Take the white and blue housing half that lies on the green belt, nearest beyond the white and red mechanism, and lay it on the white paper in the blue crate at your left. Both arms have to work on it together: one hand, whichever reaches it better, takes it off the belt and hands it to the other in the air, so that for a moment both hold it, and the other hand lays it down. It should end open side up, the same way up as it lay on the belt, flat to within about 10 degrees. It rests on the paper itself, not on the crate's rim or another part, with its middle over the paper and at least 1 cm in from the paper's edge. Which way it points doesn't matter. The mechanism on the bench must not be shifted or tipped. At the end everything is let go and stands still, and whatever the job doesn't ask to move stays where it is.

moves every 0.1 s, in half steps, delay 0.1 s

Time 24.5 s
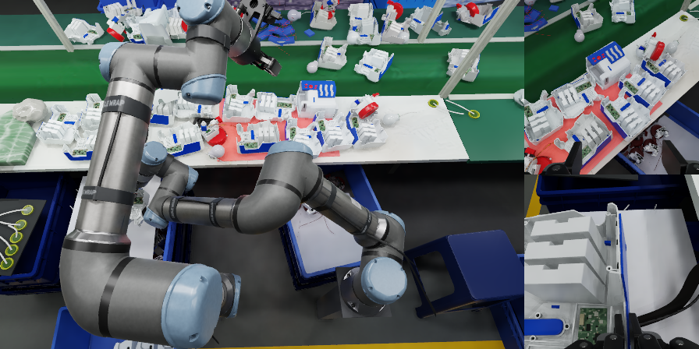C561 R369757371444583499497499600009 L502639408536582545579500439072

R348670454
R370682464
R405678476
R436670483
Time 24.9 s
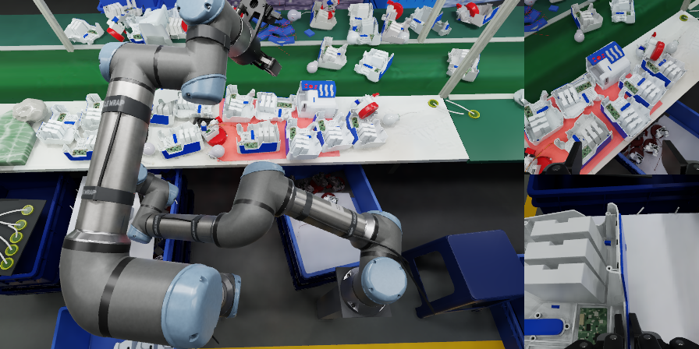C561 R350776365444583499497499600009 L502639408536582545579500438072

R461642489
R479614492
R489586496
R494564497
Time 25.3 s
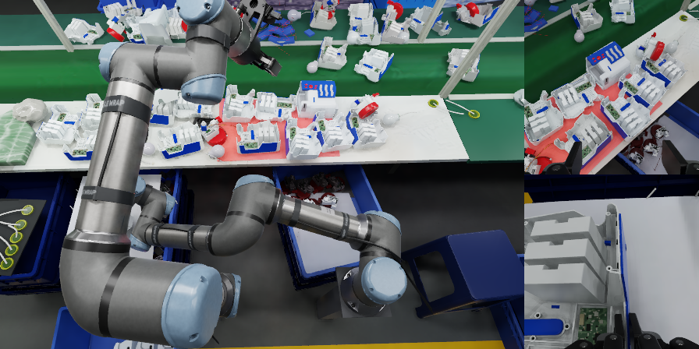C561 R344794363444583499497499600009 L502639408536582545579500438072

R498542498
R498526498
R498516498
R498508498
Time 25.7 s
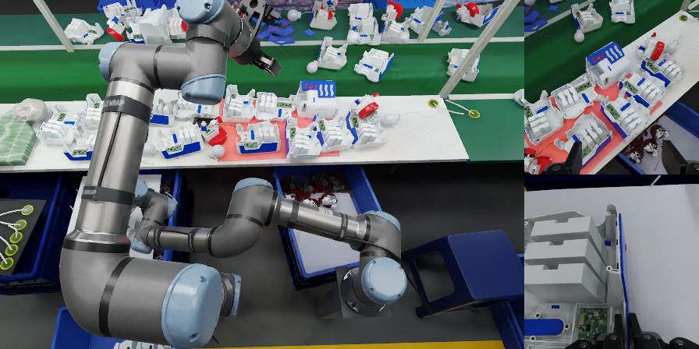C561 R344800363444583499497499600009 L502639408536582545579500438072

R498506498
R498504498
hold
hold
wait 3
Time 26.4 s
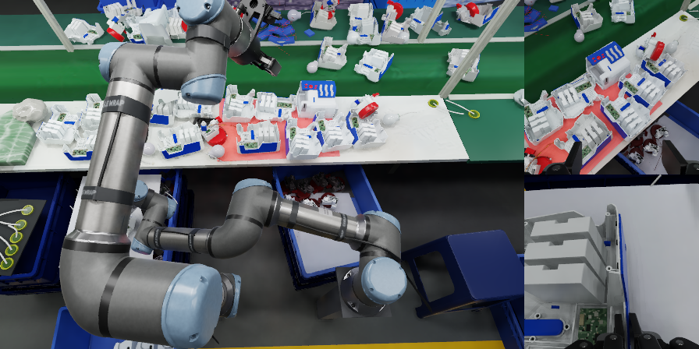C561 R343800363443582500498499600009 L502639407536582545579500438072

R502502500500500498526
R502502500500500498526
R502500500500500498526
R502500500500500498526
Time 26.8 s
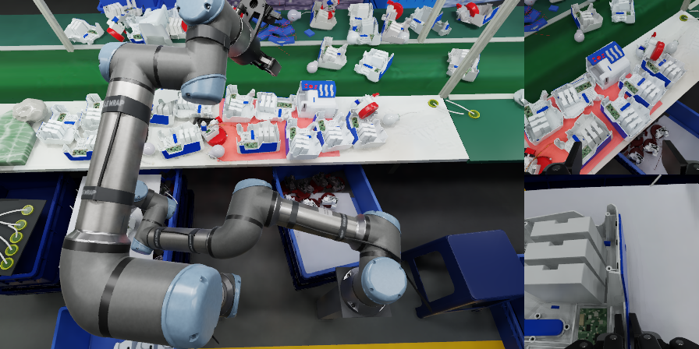C561 R343801363444583500498499600019 L502639407536582545579500438072

R510484502500500500515
R518470503
R536440502
R550410505
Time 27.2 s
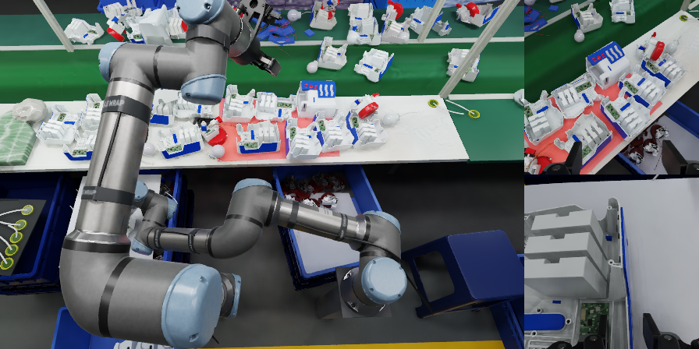C561 R345801363445583499498499600035 L502639407536582545579500438072

R562380507
R570356508
R563348511
R555348513
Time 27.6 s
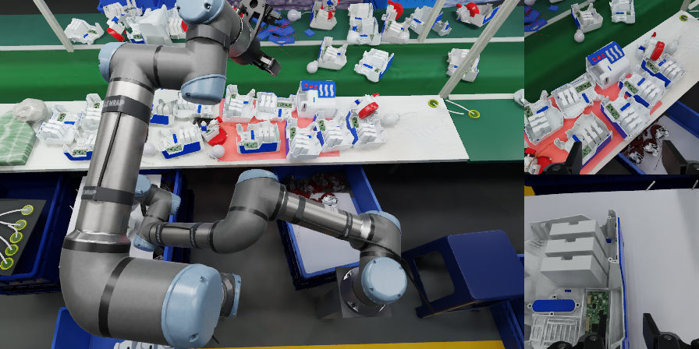C561 R351789363445583499498499600035 L502639407536582545579500438072

R543370511
R533396510
R521428508
R511454506
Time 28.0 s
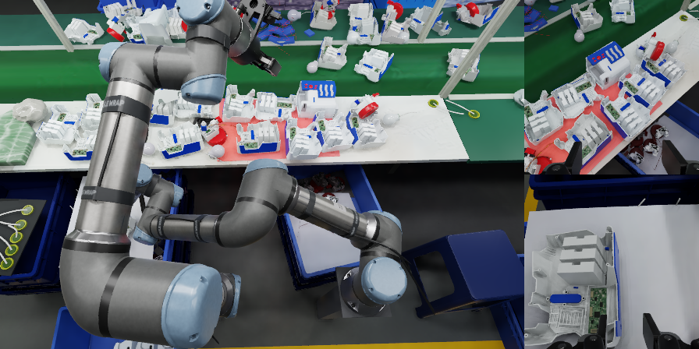C561 R357773364444583499498499600035 L502639407536582545579500438072

R505472505
R504482503
R502488502
R502490502
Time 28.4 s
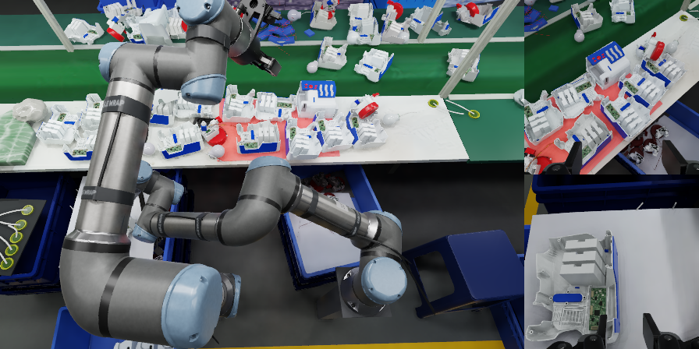C561 R358770365444583499498499600035 L502639407536582545579500438072

R500492502
R500494502
hold
hold
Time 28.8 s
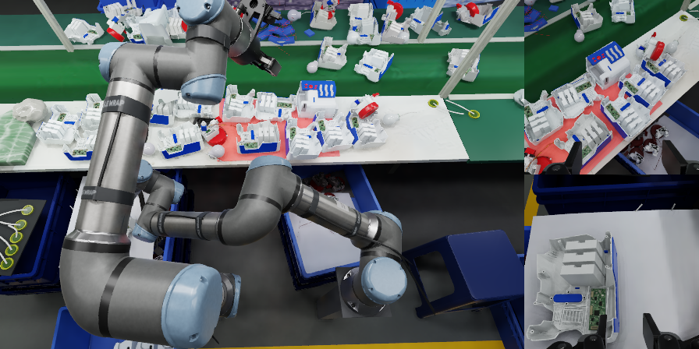C561 R358769365444583499498499600035 L502639407536582545579500438072

hold
hold
hold
hold
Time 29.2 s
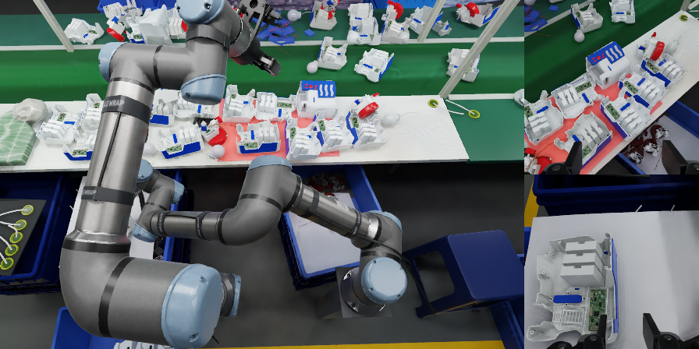C561 R358768365444583500498499600035 L502639407536582545579500438072

hold
hold
hold
hold
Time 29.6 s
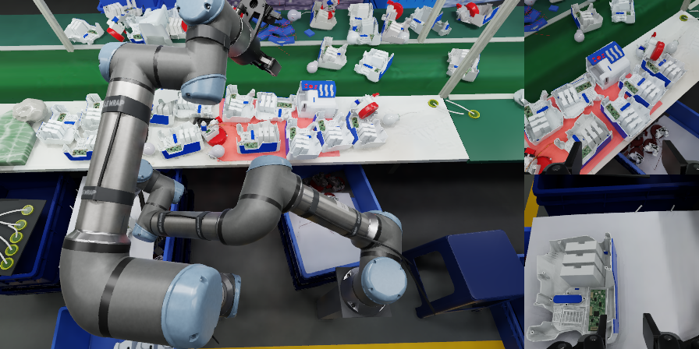C561 R358768365444583500498499600035 L502639407536582545579500438072

hold
hold
hold
hold
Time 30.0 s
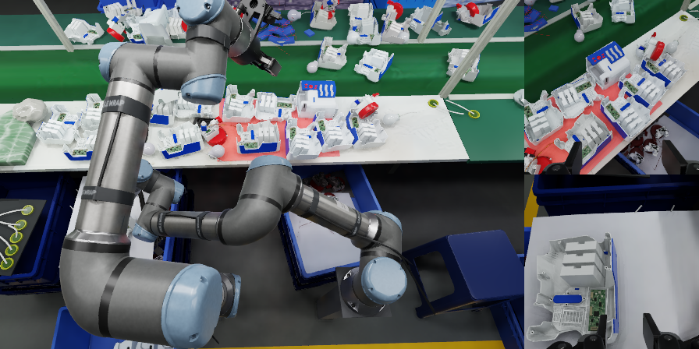C561 R358768365444583500498499600035 L502639407536582545579500438072

done
